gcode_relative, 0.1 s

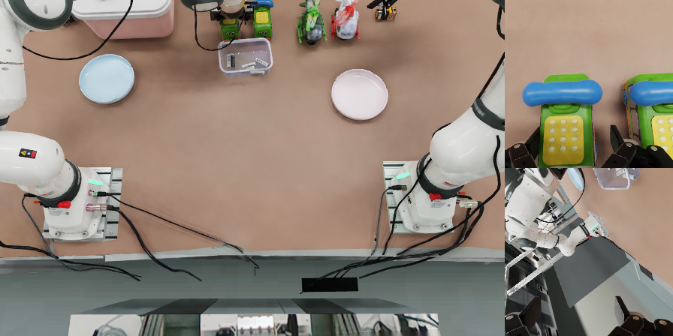R 439 -316 318, -58 81 -12, -44 -42 -79, 89. L 584 45 47, 32 2 -95, -1 -100 -3, 82. Camera -242 -14 1030, 28 0 -96, -2 -100 -1

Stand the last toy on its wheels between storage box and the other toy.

T1 G91 G1 X0.0 Y0.0 Z0.0 A0.0 B0.0 C0.0 S89.0
T2 G91 G1 X-3.0 Y-0.4 Z9.0 A0.0 B0.0 C0.0 S82.2
